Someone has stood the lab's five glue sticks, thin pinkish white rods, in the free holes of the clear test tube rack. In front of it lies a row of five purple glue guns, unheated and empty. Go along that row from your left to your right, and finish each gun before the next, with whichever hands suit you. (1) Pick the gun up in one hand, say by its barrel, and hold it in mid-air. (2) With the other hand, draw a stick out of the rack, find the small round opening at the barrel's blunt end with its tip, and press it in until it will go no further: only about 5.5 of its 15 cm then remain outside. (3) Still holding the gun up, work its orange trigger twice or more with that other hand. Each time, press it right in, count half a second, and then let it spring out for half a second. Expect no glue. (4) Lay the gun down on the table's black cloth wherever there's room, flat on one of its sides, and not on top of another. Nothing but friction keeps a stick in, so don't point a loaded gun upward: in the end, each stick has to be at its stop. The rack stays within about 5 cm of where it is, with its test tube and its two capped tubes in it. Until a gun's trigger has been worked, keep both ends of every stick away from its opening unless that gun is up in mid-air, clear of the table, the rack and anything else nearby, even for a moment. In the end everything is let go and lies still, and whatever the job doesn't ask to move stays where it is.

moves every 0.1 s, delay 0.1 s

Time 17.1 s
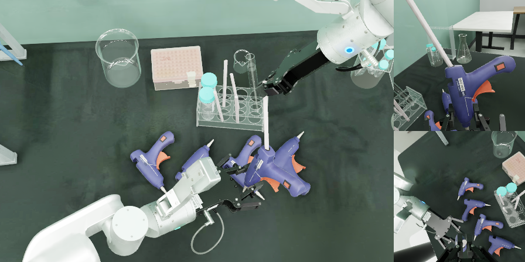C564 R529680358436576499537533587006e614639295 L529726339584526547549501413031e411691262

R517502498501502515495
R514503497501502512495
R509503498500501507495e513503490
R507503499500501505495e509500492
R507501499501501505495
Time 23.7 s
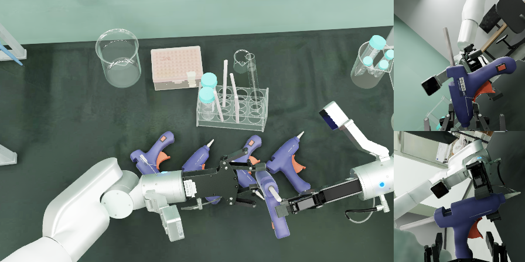C564 R534714318405513473502593537070e636671277 L533716335598483506517570431031e426699272

hold
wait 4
R500498499500499500488
R499496499500499500488
R499497499500500500460
R500497500500500500460
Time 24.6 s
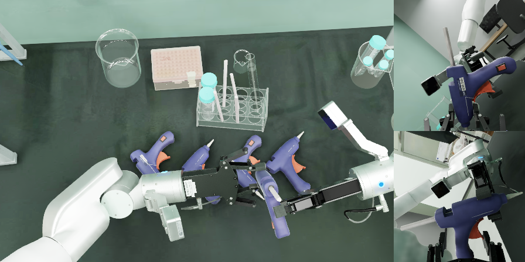C564 R533714318405513473502593537048e636671277 L533716335598482506517570431031e426699272

R501497500500500501471
R501498501500500501489
R501498501500500500491
R500498501500500500491
R500498501500500500491
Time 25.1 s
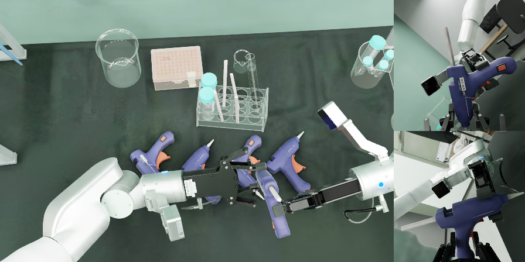C564 R533713318405513472502593537027e636671277 L533715335598482506517570431031e426699272

hold
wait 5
R500499500500500500540
R500499500500500500540
R500502499500500500532
R500504498500500500512 L500498500
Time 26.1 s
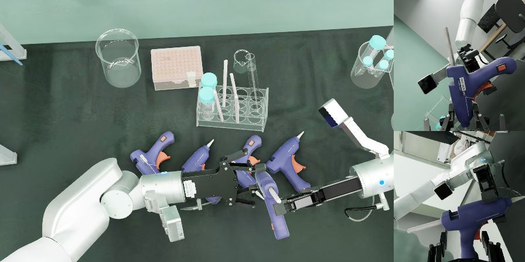C564 R533712318405512473501593537066e636670277 L533716335598483506516570430031e425699272

R500504498 L500498500
R501503498 L500498500
R500502499 L500498500
hold
hold
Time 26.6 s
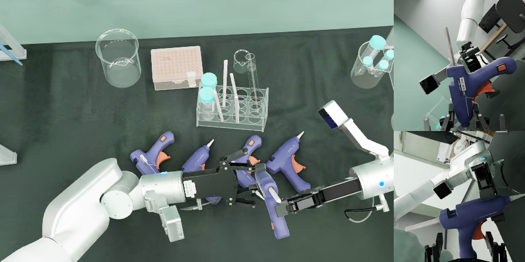C564 R533713318405512473501593537069e636671277 L533716335598483506517570431031e425699272

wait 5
R500500500500500500460
R501500500500500500460
R500499500500500500462
R500499500500500500481
R500499500500500500491
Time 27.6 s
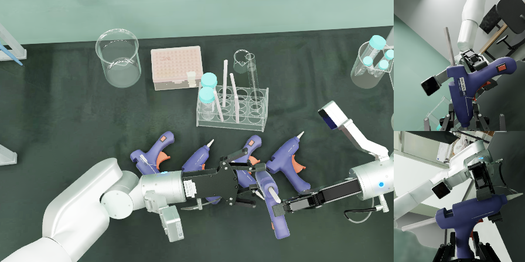C564 R533713318405513473502593537028e636671277 L533716335598482506517570431031e425699272

R500499500500500500491
R500499500500500500491
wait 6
R500499500500500500540
R500499500500500500540
R500500500500500500533
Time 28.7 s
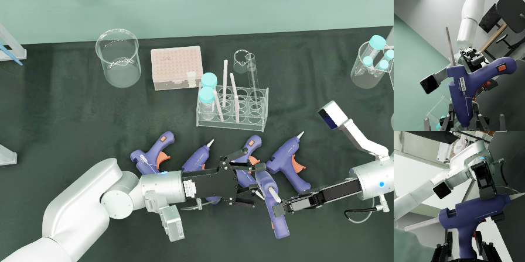C564 R533713318405512473501593537057e636671277 L532717335598483506517570430031e425699272

R501502501500500500514 L501497499
L501498499
R500502500 L500498500
hold
hold
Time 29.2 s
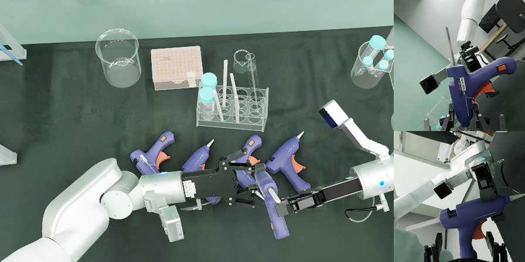C564 R533713318405512473501593537071e636671277 L532716335598483506517570430031e425699272

R505500501
R511499503
R520498508502502499500
R525496513504503498500
R524495518508505496500 L497501501499499502490
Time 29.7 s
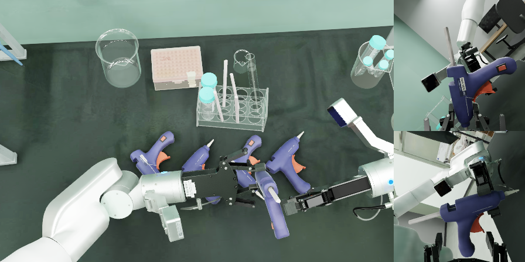C564 R540712320404514474503592539071e638669275 L532716335598483506517570430031e424698272

R521495521511507494500 L493503501497499503490
R516494522514509493496 L484505502494499506490
R513494523515509493500 L478508503491499509490
R511492522516508492494 L472509504489499511490
R511493522516508491500 L469510504488498512490
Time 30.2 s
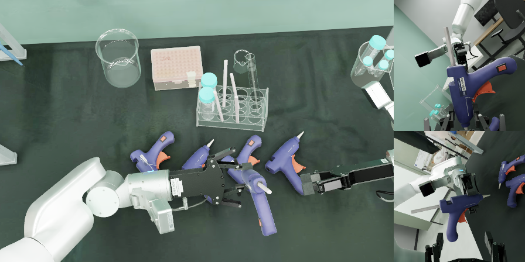C564 R548712331405530493521579558066e642665269 L524719336599496510510561421031e418693270

R511492522516508491500 L467510505487497512490e478482489
R511493522515507490500 L467510505487497512490e481484489
R511492522515507489495 L467509506487497512490
R510492522515507489495 L467509506488496512490
R510492522515506489495 L467509506488496512490
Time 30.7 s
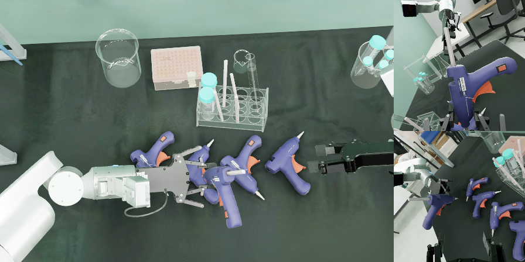C564 R553710343413547516543555572060e645662263 L507726339597520514504541409031e408684265

R510492522515505489500 L468510505487496512490
R511492522514505488500 L467509506488494512490
R511492521514505487500 L467509505488494512490
R510492521513505486495 L467509505488494512490
R510492521512504486495 L468509506488494512490
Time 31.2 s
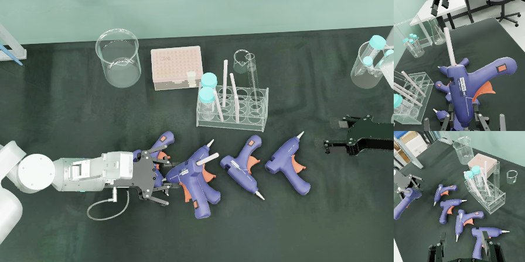C564 R559708354428559538560524577056e645660262 L490732341588544515507519402031e403677263

R508493519511503487495 L467509506488493512490
R507493518510503488500e498503504 L467509507488492512490
R504495512507502492500e499504503 L466510507489492512490
R501498506504501496500 L466510507489492512490
R501500502501501497500 L465511507489492512490
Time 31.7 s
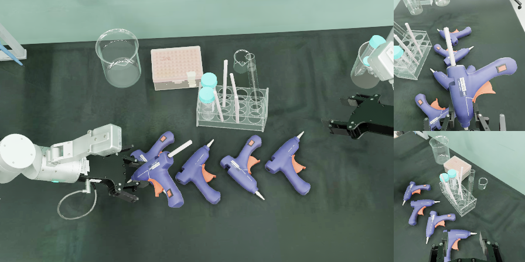C564 R562706362441564550565501576051e645660263 L474737344575565513518499402031e401672262

L466510507490491512490
R499498501 L467510507490491512490
R500498501 L467510506490491512490
R500498501 L467510507490490513490
R500498501 L467510506491490513490
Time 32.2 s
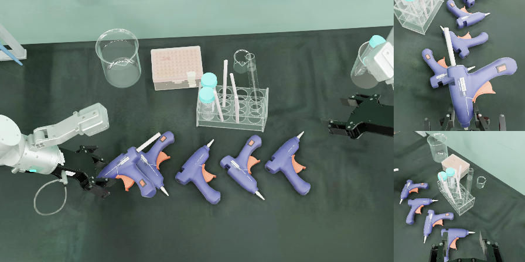C564 R562706362442565550566500575051e645660263 L456743346556582509537485408031e402668265

L468509507491491512490
L467510506491490512490
L467510507492490513490
L467510506492490513490
L471514506493490512490
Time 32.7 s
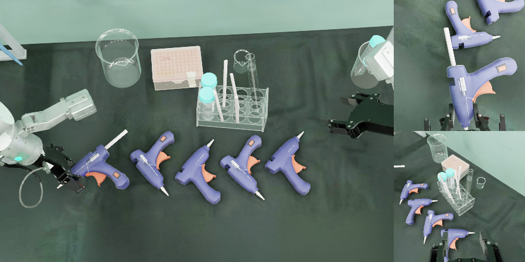C564 R562706362442565550566500575051e645660264 L439749349535594503556481419031e404667270

L476517505495492510490
L486513502497496506490
L492513501498498503490
L494516501
L495518499499499502490
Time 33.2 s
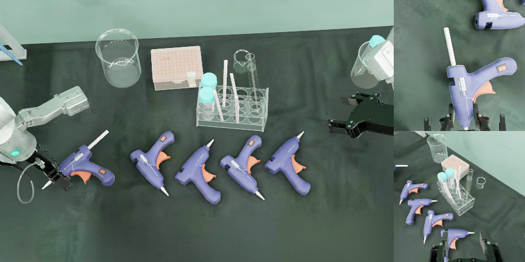C564 R562706362442565550566500575051e645660264 L432755351526597501564483425031e407667274

L496515499e504500505
L498508498e502497504
L497505500
L499506501
L500509499
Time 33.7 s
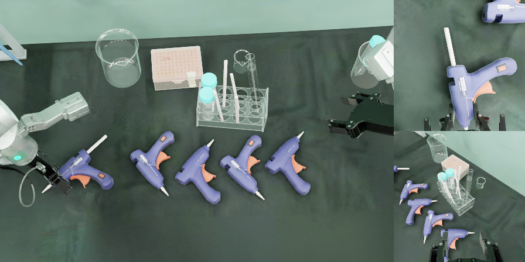C564 R562706362442565550566500575051e645660264 L431760351525597501565484426031e408668276

L500510498
L500508499
L500506499
L500505499
L500503499499499500516
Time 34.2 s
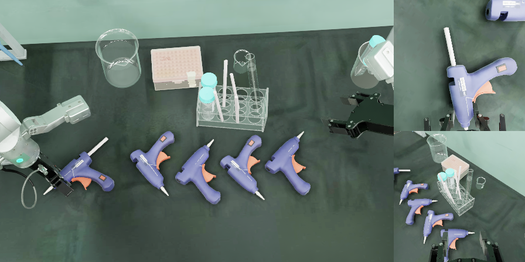C564 R562706362442565550566500575051e645660264 L431763351525597500565484426031e409669276

L500502499499499500516
L500501499500500500514
hold
hold
hold
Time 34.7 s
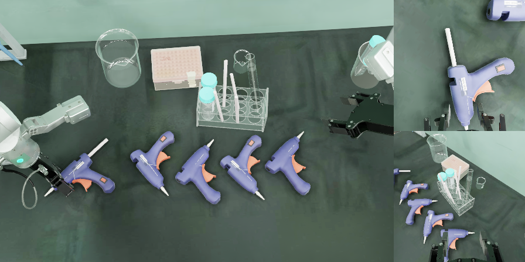C564 R562706362442565550566500575051e644660264 L431763350525597500565483426045e409669276

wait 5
R495503499 L500497500
R490506499 L500493500
R477512496498499499500 L500485501
R469517494497499497500 L500479501
R474515493497498498500 L500483501
R474515494497498498500 L501482501502499500500
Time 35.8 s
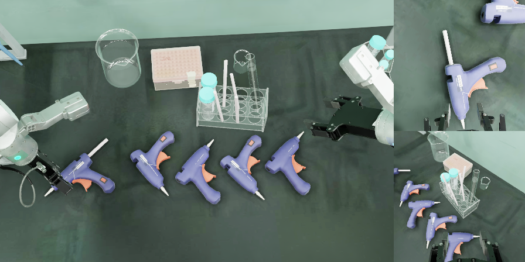C564 R553710361444567549566500576051e642662270 L432757350525597500565483426045e407667275

R472518495497500497500 L503478501503499499500
R465520493497499498500 L504474502503499498500
R477514494 L503484502
R478514494498499498500 L505484501503499497500
R473517495497500497500 L507480500505499496500
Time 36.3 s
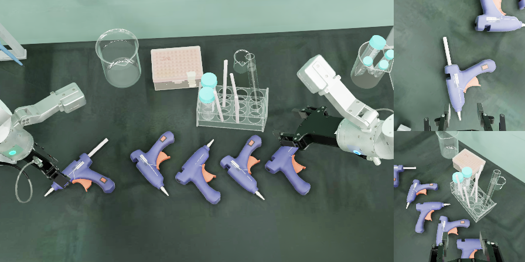C564 R541716360447570548567499575051e636664278 L434749350528596504566484426045e404663271

R465520492496499497500 L507476501507498496500e489490485
R479514495 L505484501504499498500e494491492
R479513495498499499500e487512512 L505486500504499498500
R474517496497500498500e481515516 L510482500506498496500
R464520492496499498500 L511478500508497495500
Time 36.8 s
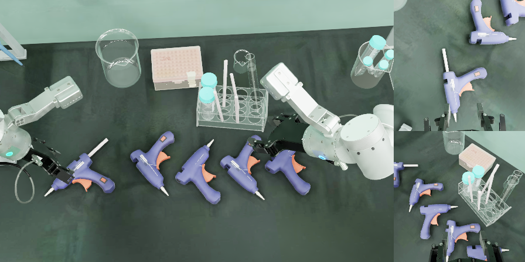C564 R528724358450575544566500575051e628668286 L437739351533593515567488427045e400661265

R478512495 L506488499505499497500
R479512495498499499500 L507488498504499497500
R474517496498500497500 L510483499506498495500
R465520492497499497500 L511479499508498495500
R478513494497499499500 L506488499504499497500
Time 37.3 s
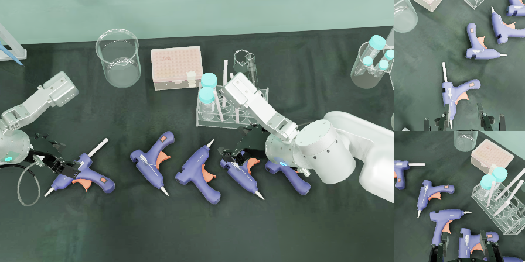C564 R514730356453578542566500575051e617673294 L442730351539588527569492428045e397660257

R479513495497499498500 L508488499504499497500
R474517496497500497500 L510483500507498496500
R465520492497499497500 L512479499508498495500
R479514495 L507488498504499497500
R479513495498499499500 L507488499504499497500
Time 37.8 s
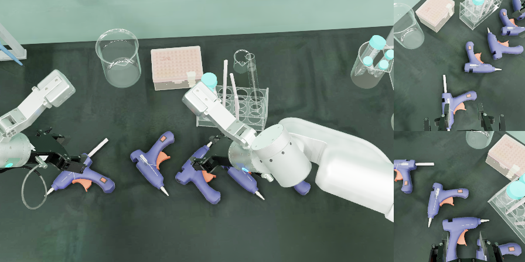C564 R502736354455581538566500575051e604676300 L446723351543582537570495429045e395659250

R474517496498500498500 L509483500506498495500
R466520492497500497500 L511480499508498495500
R479513494 L506489499505498497500
R480514495498499498500 L507488498504499497495
R479518497498500498500 L509484499506498496495
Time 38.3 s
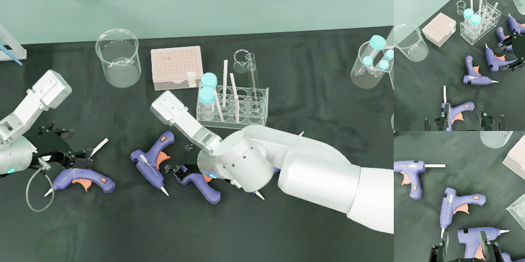C564 R491743354459584536566500575051e592679302 L450715351547575546573497431044e393658245

R475518494497499498500 L510483499506498496500
R483514496 L507490498504499498500
R488513496 L505491499503499498500
R490514497499500499500 L505492499503499498500
R491513497 L504493500503499498500
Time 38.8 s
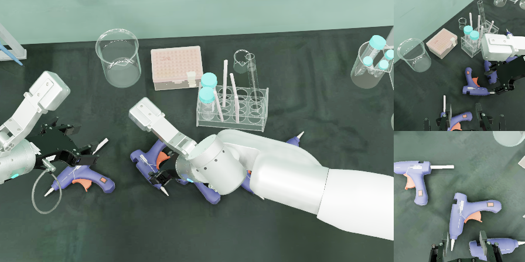C564 R483749352461585534566500575051e583681303 L454709351549568554574499433041e393658241

R493510497 L504494499
R495510498 L503495499502500499500
R496509498499500499500 L502495500
R497508498 L502496500501499499500
R498509498 L503496500501499498500
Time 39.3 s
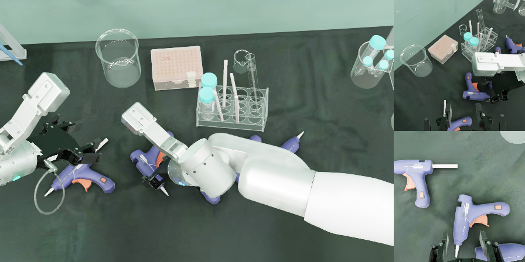C564 R480753352461586533566500575051e579683303 L455707351550566557575500434041e393657239

R499510498 L503495499502500499500
R500507498 L501497500
R500504498 L501499500
R500502499
R500502499
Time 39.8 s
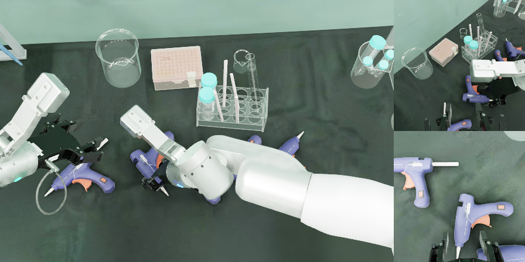C564 R480755351462586533566500575051e578683302 L456705351550564558575501434041e392657239

R500502499
R500502499
hold
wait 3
R500506500
R500512500
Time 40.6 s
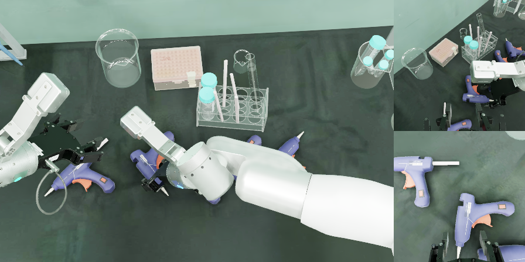C564 R480756351461586533566500575051e578684302 L456705351550564558575501434041e392657239

R500520499
R500524499
R501518498
R501510499
R499504500500500500460
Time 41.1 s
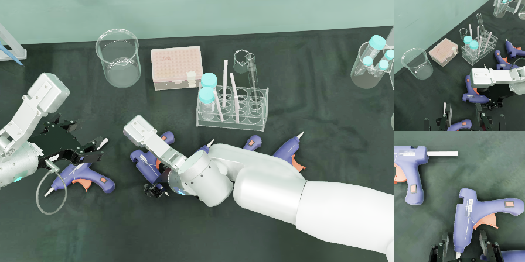C564 R480764351461586533566500575051e576686301 L456705351550564558575501434041e392657239

R499502500500500500460
R499500499500500500462
R500500499500500500471
R500500499500500500471
R500500500500500500471
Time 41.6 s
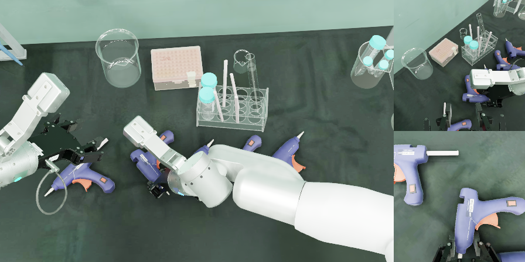C564 R480765351461586533566500575029e577686301 L456705351550564558575501434041e393657239

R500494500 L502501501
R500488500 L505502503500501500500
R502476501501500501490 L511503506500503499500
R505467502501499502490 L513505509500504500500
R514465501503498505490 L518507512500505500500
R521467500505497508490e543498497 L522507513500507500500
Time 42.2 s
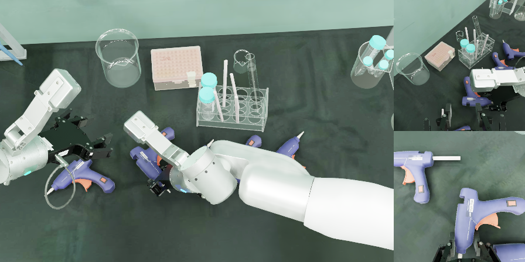C564 R482754350458585533564502577029e583684301 L462707354554564555571501430041e394659245

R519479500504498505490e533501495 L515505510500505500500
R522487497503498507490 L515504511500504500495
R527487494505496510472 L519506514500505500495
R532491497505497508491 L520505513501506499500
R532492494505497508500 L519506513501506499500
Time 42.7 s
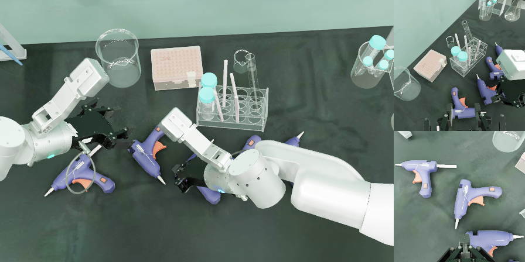C564 R494745349444574537559504580000e602683298 L472710360560563550563501423037e396662255

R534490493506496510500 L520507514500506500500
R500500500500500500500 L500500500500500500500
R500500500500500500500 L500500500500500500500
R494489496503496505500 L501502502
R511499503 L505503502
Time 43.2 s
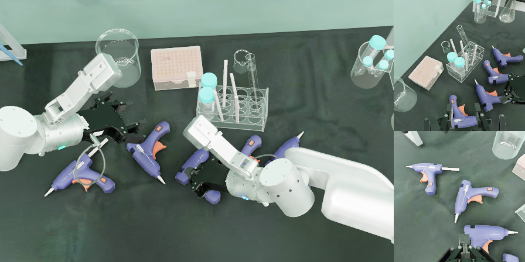C564 R499742348437567539556505583000e611683294 L477711363562563547560501420037e398663260

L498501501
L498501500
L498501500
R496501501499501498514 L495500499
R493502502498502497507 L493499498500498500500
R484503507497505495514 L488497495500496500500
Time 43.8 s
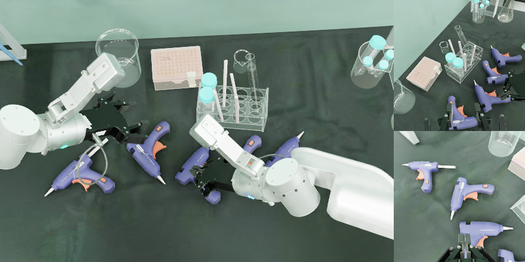C564 R498744347439570538557505582008e609683295 L475711363561563548561501420037e398663259

R479504512495507493509 L485496490499496500500
R469504513494507492524 L479495487499494501500
R467504516494509491518 L476494486499493501500
R475501509497506495511 L483496490499495500500
R480503508498504496516 L484497491499495500500
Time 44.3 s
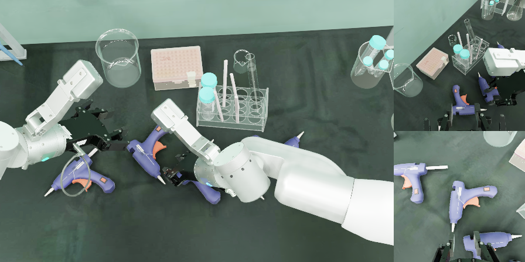C564 R486747353454580538568504573033e590685301 L466708358556564553568501427037e395660250

R484508510497505494514 L484496489499495500500
R482506508497505495509 L483496490500495500500
R488502505498503497500 L490498494
R493504505499502498507 L492499494499498500500
R494505505499502498506 L493498494
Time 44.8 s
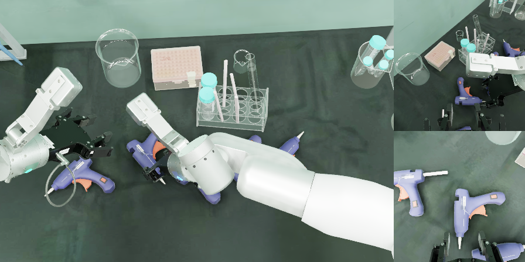C564 R480751356463585537573502568050e577685302 L459707354553564556573500431037e393658243

R494506503499502498500 L493498495500498500500
R495506502499502498500 L494497497500498500500
R497506502 L495498497500498500500
R499507501 L495498497
R500508500 L496498496500498499500
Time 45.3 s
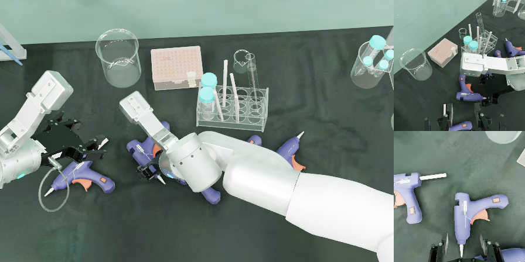C564 R478754357466586537575501566053e572685301 L456706352550565557575501434037e393657240

R500507500 L496498497
R499504500 L498499498
hold
hold
hold
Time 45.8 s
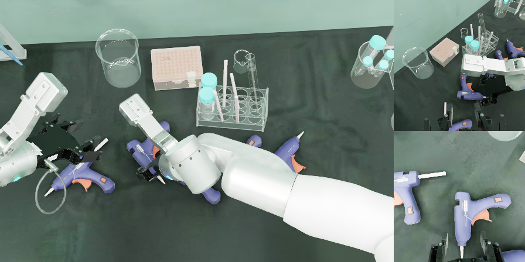C564 R478756357466587537575501566053e571686301 L455706351550564558576500435037e392657239

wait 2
R501506501500501499500
R501512501
R500514500
R500512500
R501510500
R501509500
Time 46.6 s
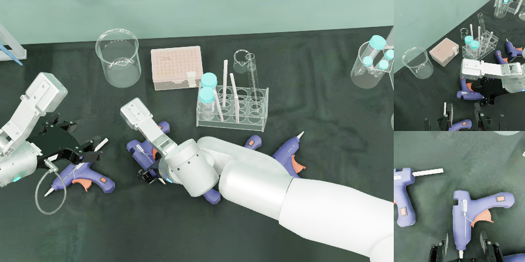C564 R478761357467587537576500566053e570687300 L455706351550564558576500435037e392657239

R501508500
R500506500
R500506500
R500506500
R500504499500500500460
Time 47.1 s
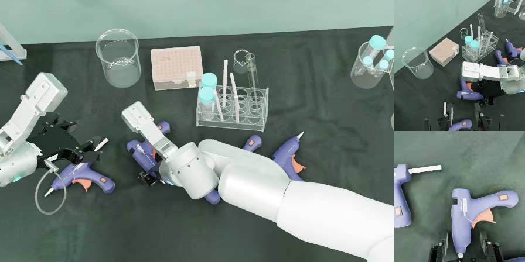C564 R478765358467587537576500565053e569688299 L455706351550564558576500435037e392657239

R500501499500500500460
R500500500500500500460
R500500500500500500472
R500500500500500500472
R500500500500500500472
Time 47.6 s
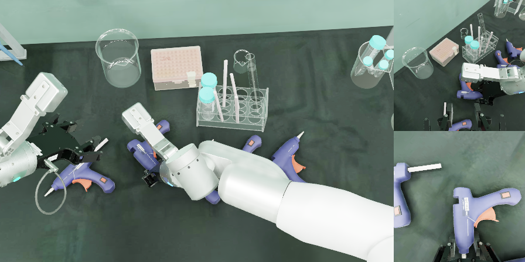C564 R478765357467587537576500565029e570688300 L455706351550564558576500435037e393657239

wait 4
R500494500 L503501501
R500488500 L505502503
R503475501501499501490 L512503506500502500500
R506465501502499502490 L516504509500503500500
R515465500504497505490 L520506513500503501500
R522469497505495507490 L522507515500503501500
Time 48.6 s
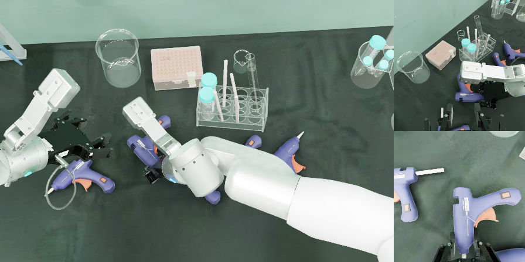C564 R480754356463585538573502568029e577686300 L461707355552564556574500432037e394659245

R522480499503497505490 L518505511
R523484497504496507490 L517504512501502500500
R528485494506494510490 L520506514500503500500
R534491494505495508490 L521506513500503500500
R534493492505496508490 L521506513500503500500
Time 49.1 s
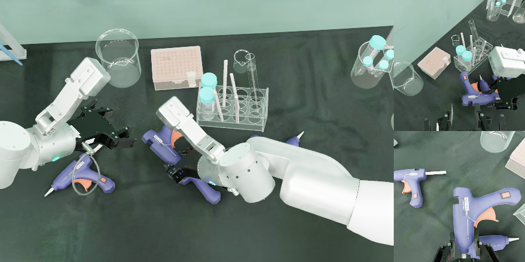C564 R493746354448575541566506574029e600685298 L472710361555564554570499429037e397662255

R534490491506495510490e549500477 L522506515501503500500
R534492491505495508490 L521505514501503500500
R534491492505496508490 L521505514501503500500
R534489492507495510490 L522506515500503500500
R534493492506496508490 L522505513500503500500
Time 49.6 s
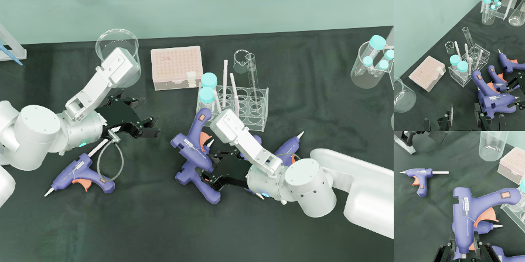C564 R508739349431559542557508582029e621683287 L483713367558564551566499425037e402665266

R534494492505496508490 L521505514501503500494
R534490491506495509490 L522506515501503500494
R535493493506497508490 L521505514501503500500
R534493492506497508490 L522504514501503500500e516510518
R534492491506496509490 L523505515501503500500e518510519
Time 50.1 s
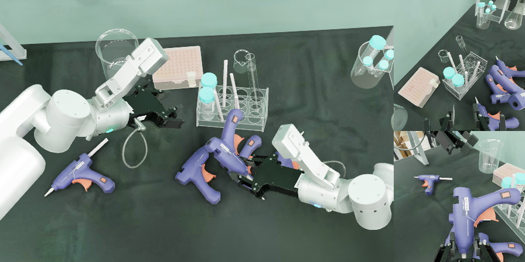C564 R523734345419542541548507587029e635679274 L493716374561563548562500422031e409668276

R533493493506496508490 L522506513500503499500
R534493493506497508490 L520506513500503500500
R534492493506497509490 L518505513
R533494494506498507490 L518503512501502500500
R521498497503499504490 L510501508
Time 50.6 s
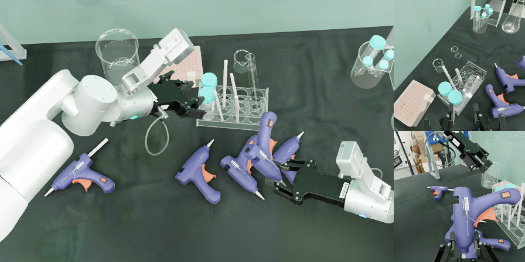C564 R539729341411523539540503591029e642675264 L504719380564563545558499419031e416671283

R516498497502499503490 L507501506501501500495
R515495496503499504490 L507501507501501500495
R516497498503499504490 L507501506
R513498498503499504490e502503493 L505501505
R511498499502500503490 L504500504
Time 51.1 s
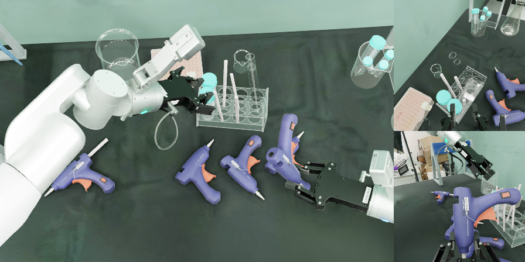C564 R545727339408515537537501593029e644675261 L507720382564562544557499418027e420671286

R509498499501500502490 L504500504501501501500
R508497499502499502490 L503500504
R508496500502500502490 L503500504
R509497500502500502490 L503500504
R508497500 L503500504
